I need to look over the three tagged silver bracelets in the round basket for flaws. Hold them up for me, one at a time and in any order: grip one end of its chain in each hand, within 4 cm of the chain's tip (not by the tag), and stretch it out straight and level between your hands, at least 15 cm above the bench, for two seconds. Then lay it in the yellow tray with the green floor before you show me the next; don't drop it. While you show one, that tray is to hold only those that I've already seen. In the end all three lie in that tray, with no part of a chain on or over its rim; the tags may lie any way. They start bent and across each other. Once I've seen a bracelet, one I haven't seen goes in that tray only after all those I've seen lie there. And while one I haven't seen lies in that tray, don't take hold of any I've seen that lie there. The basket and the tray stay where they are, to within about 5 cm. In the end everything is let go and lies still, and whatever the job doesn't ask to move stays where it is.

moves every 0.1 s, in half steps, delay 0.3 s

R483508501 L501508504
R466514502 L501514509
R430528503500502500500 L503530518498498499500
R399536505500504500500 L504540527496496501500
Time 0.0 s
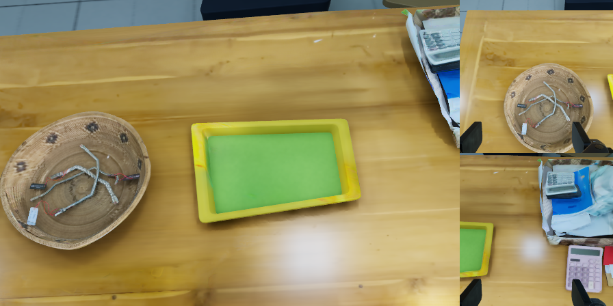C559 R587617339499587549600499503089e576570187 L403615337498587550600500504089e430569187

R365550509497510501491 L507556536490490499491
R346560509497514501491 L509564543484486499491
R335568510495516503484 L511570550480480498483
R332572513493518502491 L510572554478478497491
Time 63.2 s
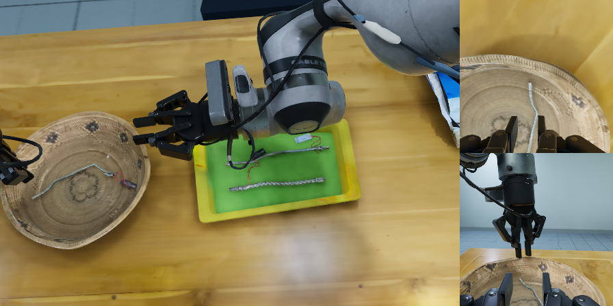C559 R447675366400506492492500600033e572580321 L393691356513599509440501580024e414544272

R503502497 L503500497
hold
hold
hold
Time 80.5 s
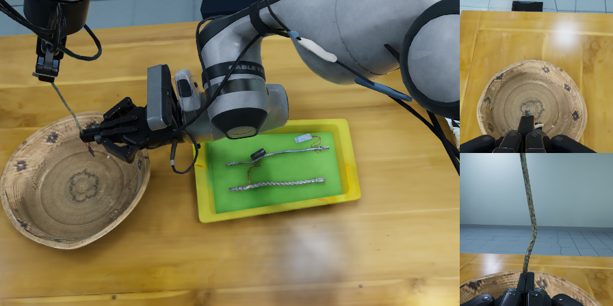C559 R424676366401509493493499600004e557584321 L425633363457590496493500600003e426540253

R645474486500496441496 L552508496503498472497
R651470481499496437496e509368375 L552516494504498470497
R652466478500496435496 L551522491504500470497
R653468476501496433496 L554536488504500470497
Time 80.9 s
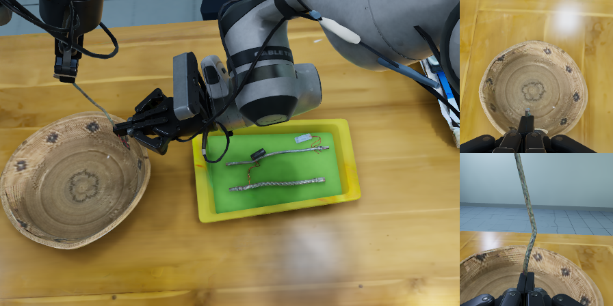C559 R440676368403525495494498600004e561573314 L433634363466594497492501600003e426540253

R651472475501498433496 L557548485504500470497
R647474474500498435496 L564560483504500470497
R645478475500498435496 L571568483504500470497
R642480477500500435496 L579578483502500467497
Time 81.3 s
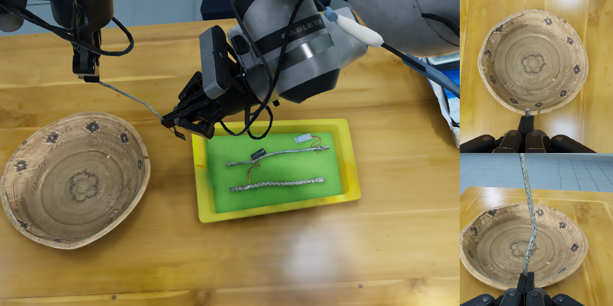C559 R463673369416554495492498600004e563557299 L442636364481598498491500600003e426540252

R641482478502500435496 L585584485502500467497
R641482480502502435496 L594592488502498469497
R643484481502502435496 L601598493502498469497
R643484481502502435496 L605602494502498469497
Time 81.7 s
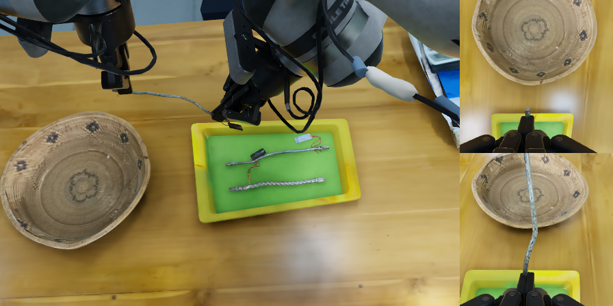C559 R486670368437578496491498600004e564548284 L453644363497600500491500600003e426540252

R643486481501500437496 L607604495501500471497
R630488481500500449496 L594586495501500477497
R619490482498502461496 L582568495500500485497
R602494483495502475496 L566542496501498492497
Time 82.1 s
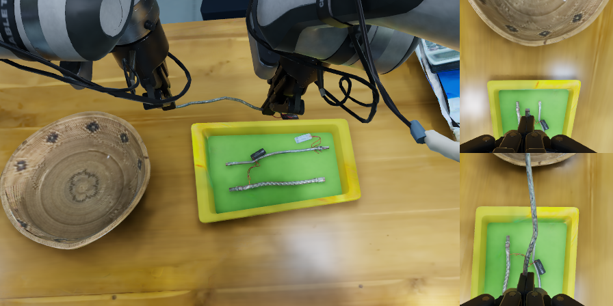C559 R508667368465594499490497600004e566544273 L469655363514599502491499600003e427541256

R593496486495502484496 L558524498
R576498487493500489496 L542514501
R565500487495498490496 L530512504
R548500488494496492496 L514516502497494501497
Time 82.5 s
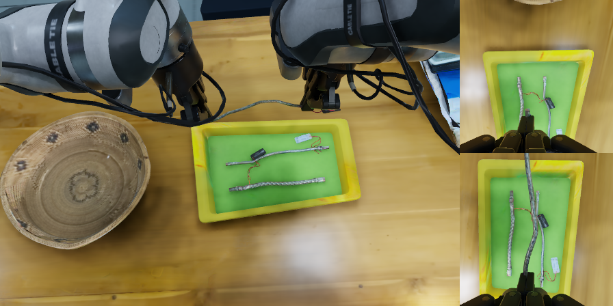C559 R523665368480598501491497600004e567542267 L482662362522597502492500600003e429542262

R535502488496496492496 L503520503497494501497
R526502490496496492496 L496522501495492503497
R524502491496496492496 L494524500495492503497
R523502493496494492496 L492522499497492503497
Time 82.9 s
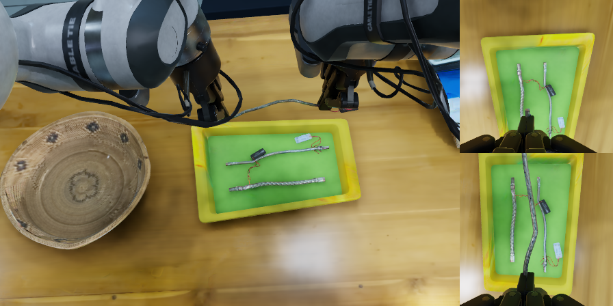C559 R530664367481598501493498600004e568542265 L488661362524597503494499600003e430542263

R523502493496494492496 L492522499497492503497
R521502494496496492496 L492518499497494503497
R515502499497498495496 L490514499
R512500502 L487510500
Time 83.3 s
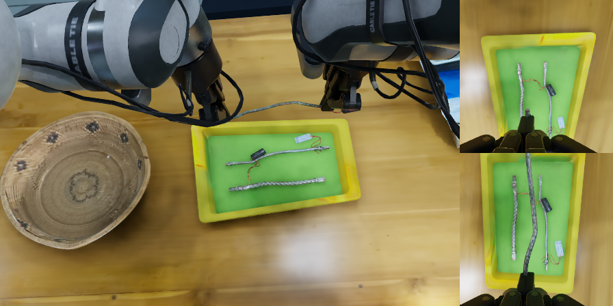C559 R530664367481598501492498600004e568542265 L488661362524597502493499600003e430542263

R512500502 L487510500
R512500502 L485508500
R510500503508500496496 L485510500491498501497
R510500503518500497496 L486508498481498500497
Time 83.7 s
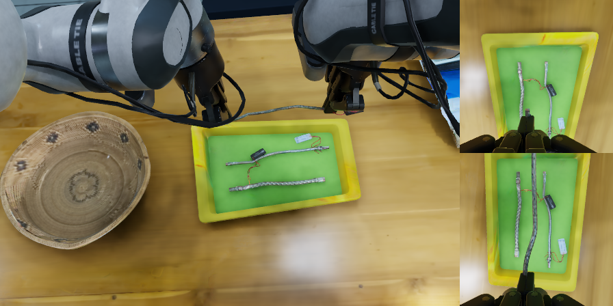C559 R531665366483599499491499600004e568542265 L489663362524597502491500600003e430542265

R510500503517500499496 L486508498481498500497
R510500501513500498496 L486508498485498501497
R510498501509500499496 L484508497489498503497
R506498506506500500496 L483508493491498501497
R506500508 L482506490491498501497
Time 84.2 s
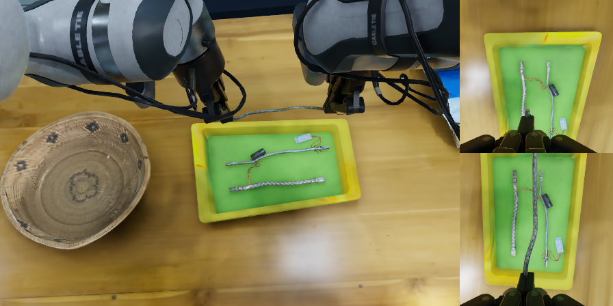C559 R532665366483599503491495599004e568541263 L489663363524597498491504600003e430543267

R504502508 L480504489493498502497
R504504508 L480504489493498502497
R504504508 L480502489493498502497
R504502508 L480504489493498502497
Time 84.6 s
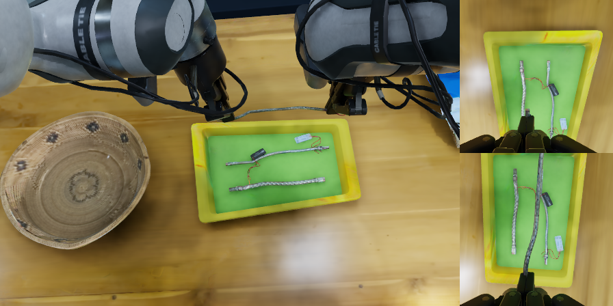C559 R532664365484599505491494599004e568541261 L490663363524597497491505600003e431543268

R503502509 L480504489493498502497
R503502509 L480504489493498502497
R504502508 L480504489493498502497
R504502508 L480504489493498502497
R504502508 L480504489493498502497
R504502508 L480504489493498502497
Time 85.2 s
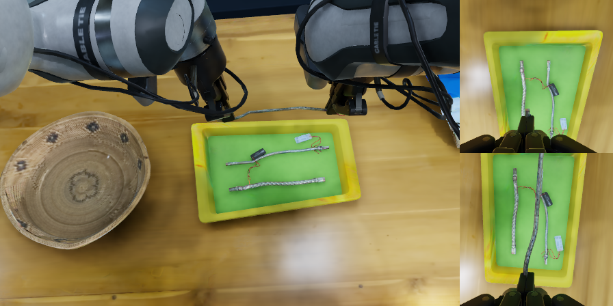C559 R532664365484599505491494599004e568541261 L490663363524597497491505600003e431543268

R504502508 L480504489493498502497
R504502508 L480504489493498502497
R504502508 L480504491493498502497
R504502508 L480504491493498502497
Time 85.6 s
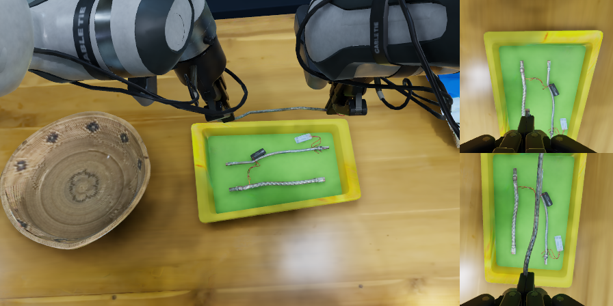C559 R532664365484599505491494599004e568541261 L490663363524597497491505600003e431543268

R504502508 L480502491493498502497
R504502508 L480502491493498502497
R504502508 L480504491493498502497
R504502508 L480504491493498502497
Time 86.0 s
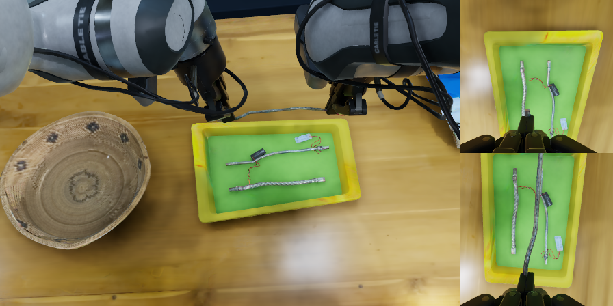C559 R532664365484599505491493599004e568541261 L490663363524597497491505599003e431543268

R504502508 L480504491493498502497
R504502508 L480504491493498502497
R504502508 L480504491493498502497
R504502508 L480504491493498502497
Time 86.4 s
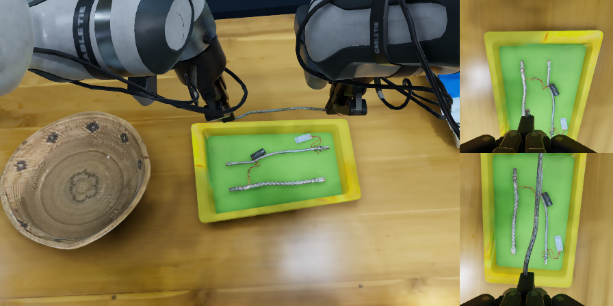C559 R532664365484599505491493599004e568541261 L490663363524597497491505599003e431543268

R504502508 L480504491493498502497
R504502508 L480504491493498502497
R504502508 L480504491493498502497
R504502508 L480504491493498502497
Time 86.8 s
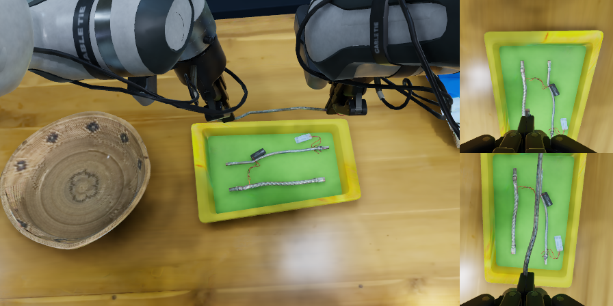C559 R532664365484599505491493599004e568541261 L490663363524597497491505599003e431543268

R504502508 L480504491493498502497
R502524507 L480526491495498503497
R499544508500500500496 L480548491
R492584506498500499496 L483588493499498502497
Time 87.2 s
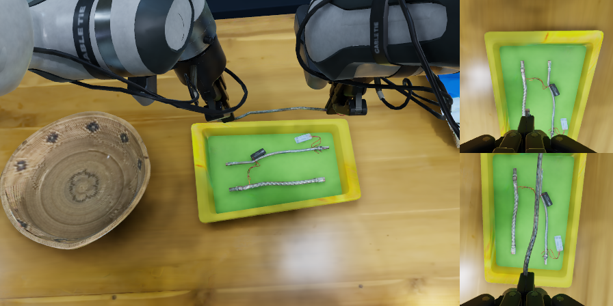C559 R532664365484599505491493599004e568541261 L490663363524597497492505599003e431543269

R484616510494500500496 L490622493505498504497
R475648511490500499496 L495652490508498502497
R468666513487498500496 L502670488510500503497
R466662514490500499496 L504660487508502502497
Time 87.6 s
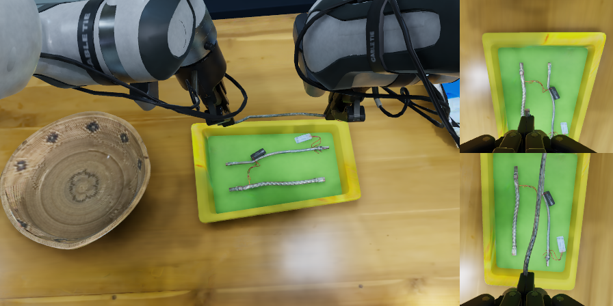C559 R532669364484599505491494599004e568542264 L489669363524597497490506599003e431544272

R461648517494502500496 L506646489506504502497
R459620523 L505616491
R459598523 L504592495
R463574524 L506564496
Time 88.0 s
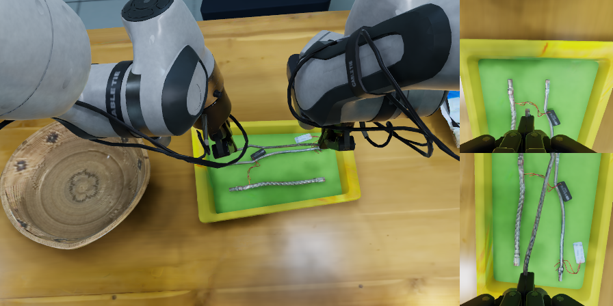C559 R531690363485599499489499599004e567546279 L489691363522597501488501599003e435549283

R467558523 L508546496
R470542522 L511530499
R470532520 L511520499
R472522521501504503520 L511512499501504498521
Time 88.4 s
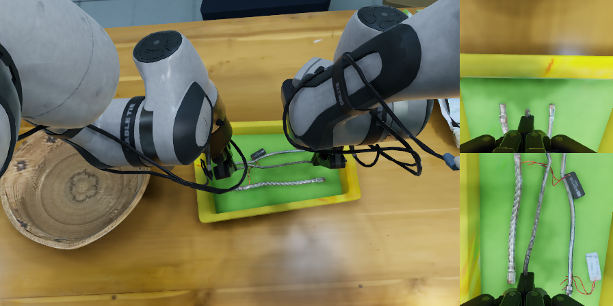C559 R530703363485599498488500599004e566551291 L488705362521598502488501599003e437555293

R473516519501504503520 L511508497501504498521
R473514519501504503518 L511504497501504498520
R474512517502504501508 L509504497501502498511
R474514517 L509504497
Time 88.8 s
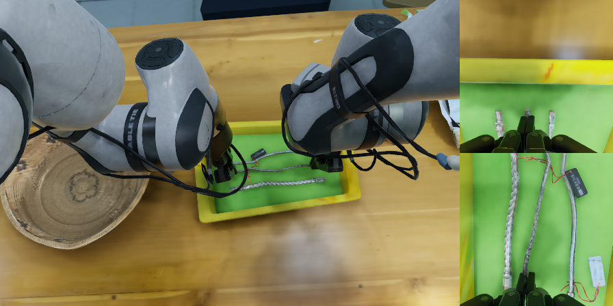C559 R530707363485599498488500599005e566553294 L488708362521598502489500599004e438557295

R475512513 L509504497
R482512509 L509504497
R492508506 L509502497
R499502504 L507502498
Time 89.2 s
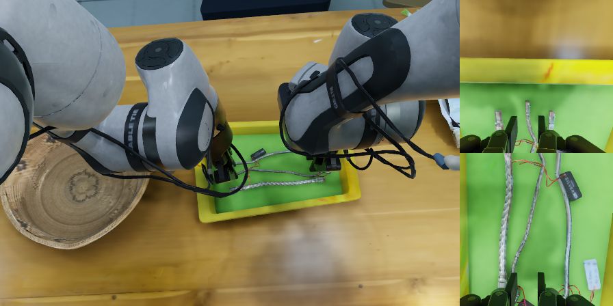C559 R528707365485599499489500599024e566554295 L489708362522598502489500599024e438557295

R504498501
R504496499
R503494497
R501496496
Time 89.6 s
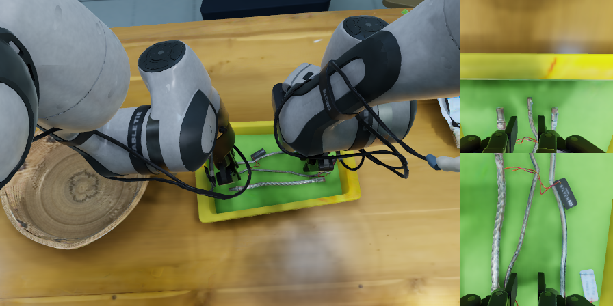C559 R526709366484599499490500600024e565556298 L490709362522597502490500599024e439557296

R501494496
R501494496
R501494496
R501496496
R501496496
R501496496
R503496497
R504498495
R504500495
R502500494
R501500496
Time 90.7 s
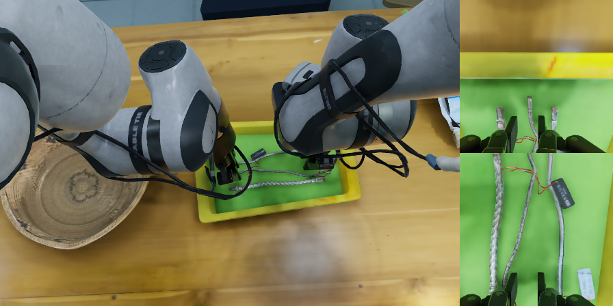C559 R526708366485599499490499600024e565556297 L490709362522597502490500599024e439557296

hold
hold
R501478498 L497476501
R501456498 L497454501
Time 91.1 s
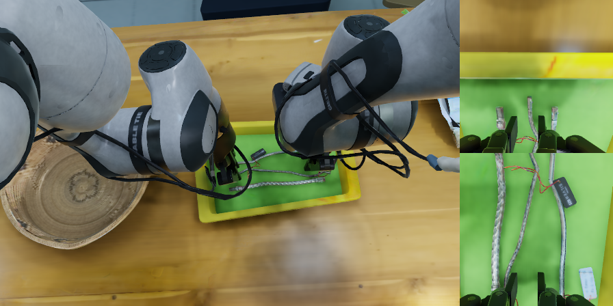C559 R526708366485599499490499600024e565555296 L490709362522597502490500599024e439557295

R501412498 L498410499
R499378497 L496372494
R499352496 L493342489
R496340492 L490328484
R495362490 L487348481
R493388489 L486376477
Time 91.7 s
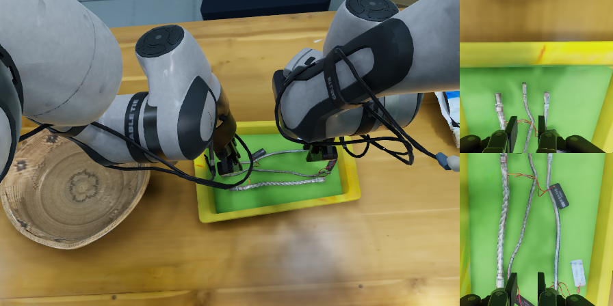C559 R527698367486599499489499599024e566551289 L491700364523597503491499600024e437554290

R492428491 L485418476496498505500
R491458495496502505500 L484450478496498505500
R489482496496502505500 L483476480496498507500
R490496499496502505500 L485490481496496507500
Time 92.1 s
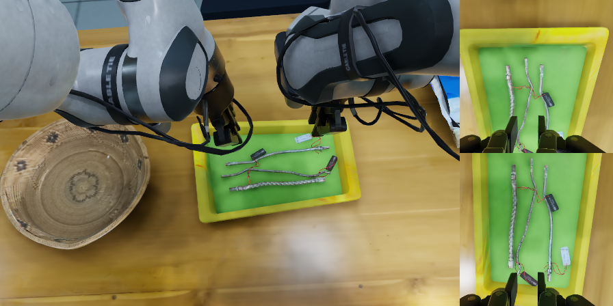C559 R527677366487599500489498599024e567544274 L492678365525597503491499600024e434546277

R489500501496502505500 L485494482496496507500
R489502501496502505500 L487494483496496505500
R489502503496502505500 L487494483496498505500
R491502503 L487494483496498505500
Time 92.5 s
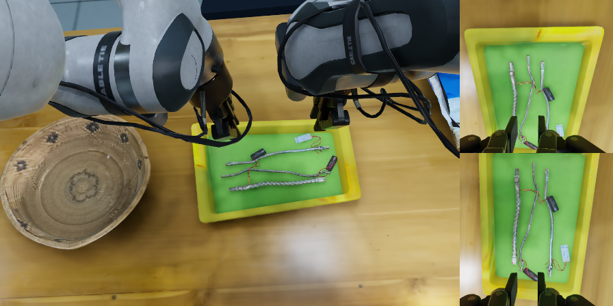C559 R528673365487599500489499599024e567543270 L491674364525597503491499600024e433545273

R492502506 L488494486498498506500
R494502506 L491494489
R496502507 L495496490
R496502507 L498498493
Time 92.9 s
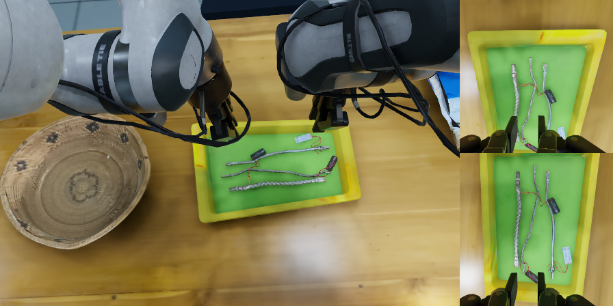C559 R527673365486599499491500600024e567543270 L491674363524597502491500600024e432545273

R496502505 L499500496
R499502504
hold
L501502503
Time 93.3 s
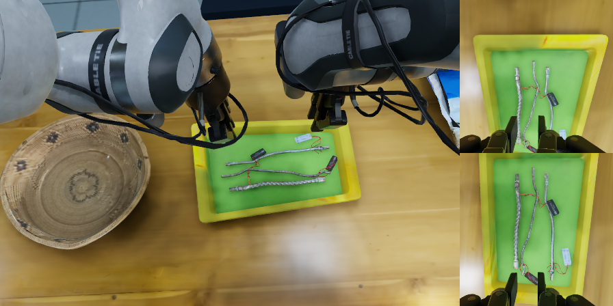C559 R526673365485599499491500600024e567543271 L490673362522597502490500599024e432544271

L501502503
L503502503
L503502503
L503502503
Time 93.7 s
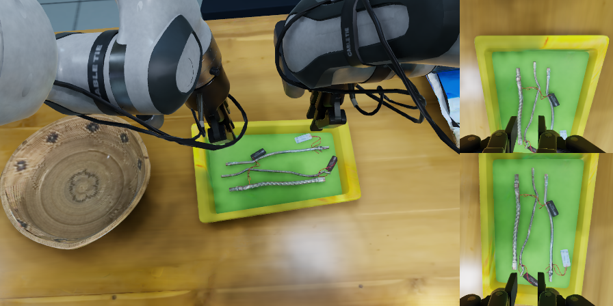C559 R526673366485599498490500600024e567543272 L489673362522597502490500599024e432544271

L501502503
L501502504
L501502504
L501502504
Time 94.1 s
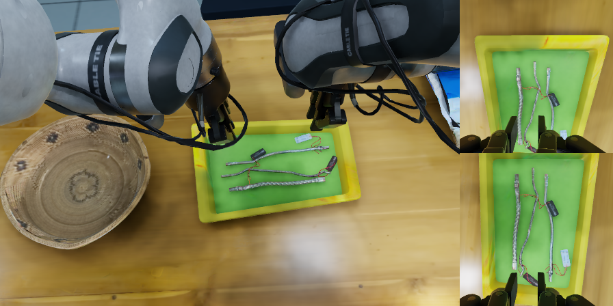C559 R526673366485599498490500599024e567543272 L490673361522598502490500600024e432544271

L501502504
L501502504
L501502503
L501502503
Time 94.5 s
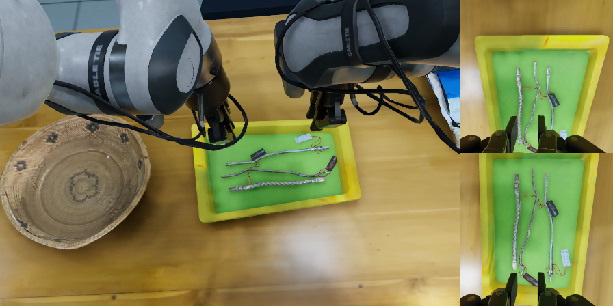C559 R526673366485599498490500599024e567543272 L490673361522598502490500600024e432544271

L503502503
L503502503
L503502503
L503500505
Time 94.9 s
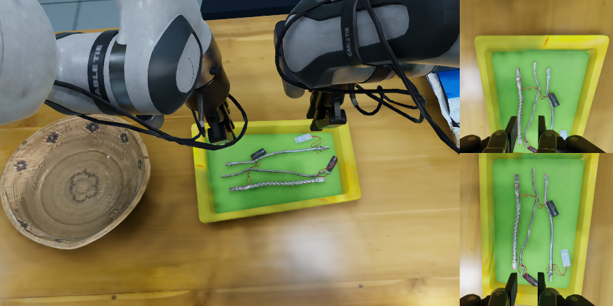C559 R526673366485599498490500599024e567543272 L489673362522598502490500600024e432544271

L503500505
L503500503
L501498503
done
